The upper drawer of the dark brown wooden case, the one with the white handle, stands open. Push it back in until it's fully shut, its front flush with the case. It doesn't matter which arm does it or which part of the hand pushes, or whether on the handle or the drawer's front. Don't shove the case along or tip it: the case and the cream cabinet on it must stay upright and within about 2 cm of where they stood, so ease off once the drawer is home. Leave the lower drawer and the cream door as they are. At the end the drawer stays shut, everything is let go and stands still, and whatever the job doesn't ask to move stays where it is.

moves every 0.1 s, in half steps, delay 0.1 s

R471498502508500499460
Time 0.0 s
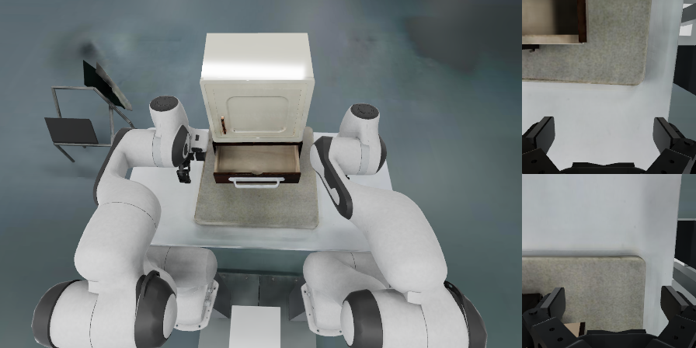C560 R558720376501600499498499400085e554633259 L431718382498600500498500400085e429633264

R440496504515500501460
R418496503522498501460
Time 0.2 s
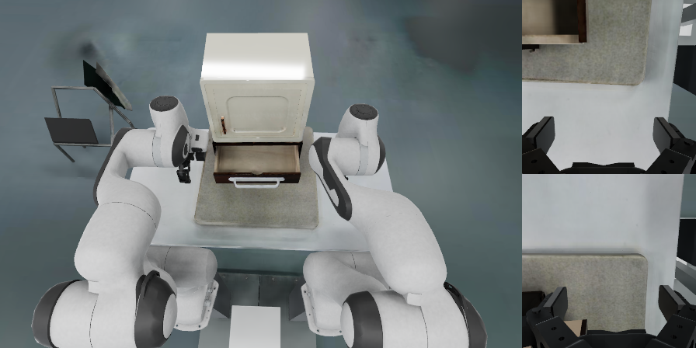C560 R553719377501600504498504400072e554635256 L431718382498600500498500400085e429633264

R448500501513500500460
R455498505513500500460
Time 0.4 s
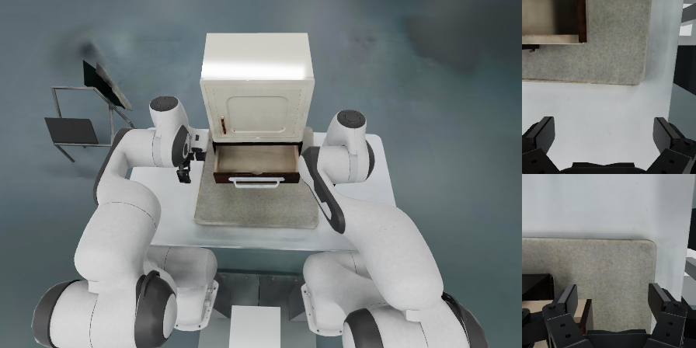C560 R546719377501600510499510400055e555637253 L431718382498600500498500400085e429633264

R443496507515500501460
R421494504522498501460
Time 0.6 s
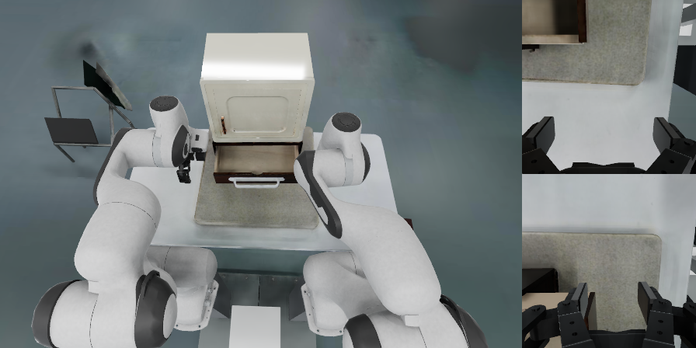C560 R541718379501599515499515401037e555638251 L431718382498600500498500400085e429633264

R446500497513500500463
R453500504513500500472
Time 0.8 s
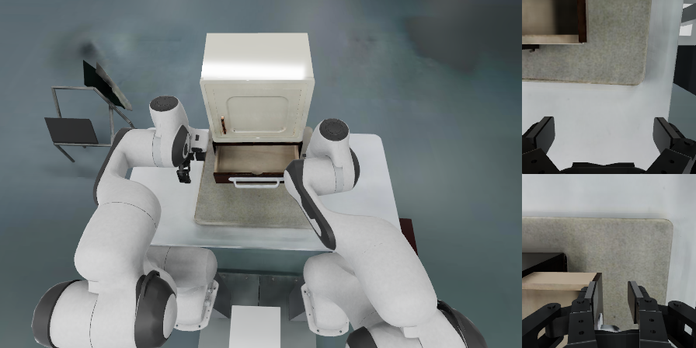C560 R534718378501598521500521402020e556640248 L431718382498600500498500400085e429633264

R444496509515500501480
R422496506522500501489
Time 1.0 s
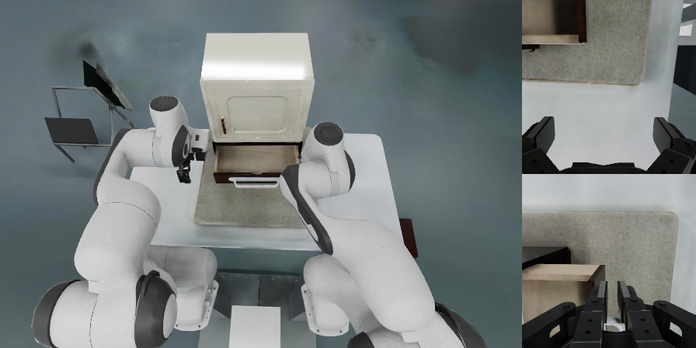C560 R529717379501597526500526403002e556641247 L431718382498600500498500400085e429633264

R446500497513500500500
R454498503513500500500
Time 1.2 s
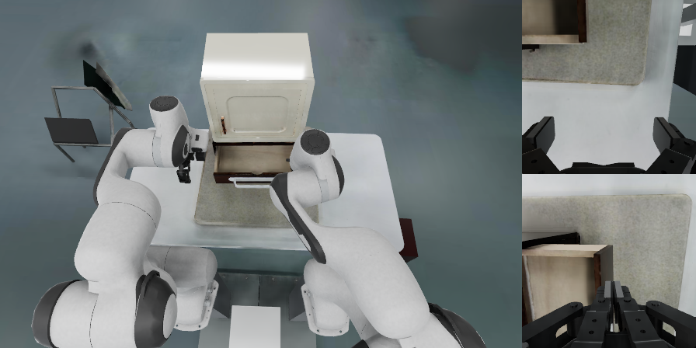C560 R522717379501595532500532405002e556641246 L431718382498600500498500400085e429633264

R443494507515500501500
R424494507520498502500
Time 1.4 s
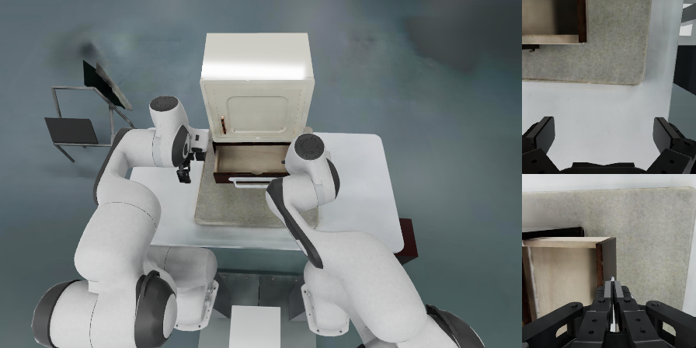C560 R517716380500593537500537407002e556642245 L431718382498600500498500400085e429633264

R447502499513500500499
R463500504511500501499
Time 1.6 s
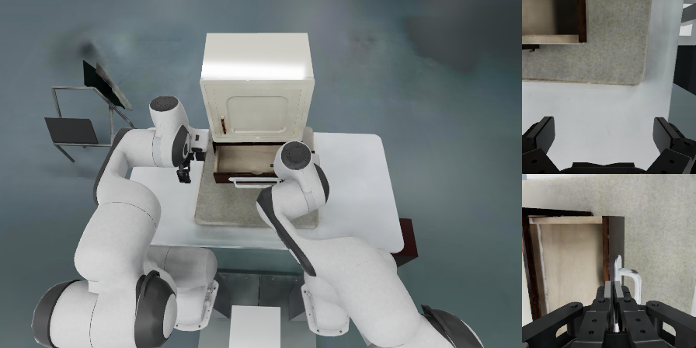C560 R511716379500591542501542409002e556642245 L431718382498600500498500400085e429633264

R466498505509500501499
R461498505509500501499
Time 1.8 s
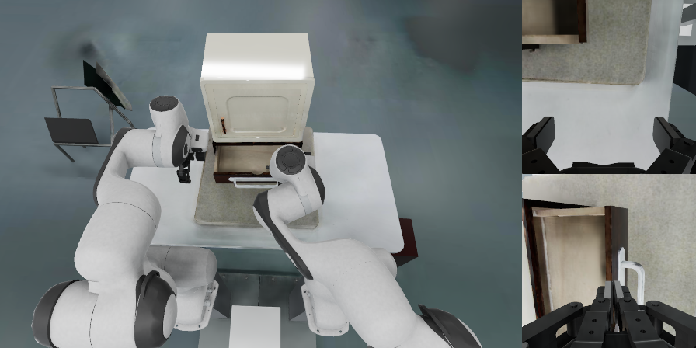C560 R507715380500589545501545411002e555642245 L431718382498600500498500400085e429633264

R469502502506500500499
R476500504506500500499
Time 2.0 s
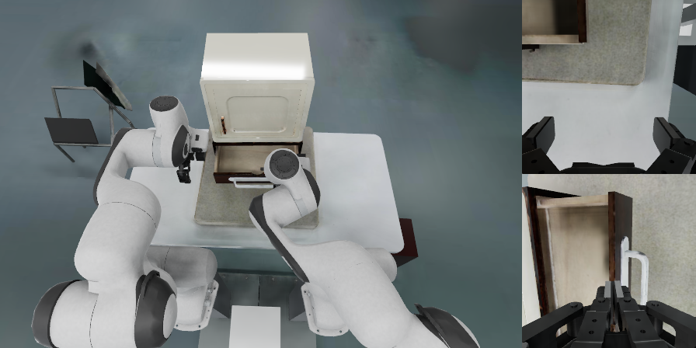C560 R504715380500588547501547412002e555642245 L431718382498600500498500400085e429633264

R480500503
R484500503504500501499
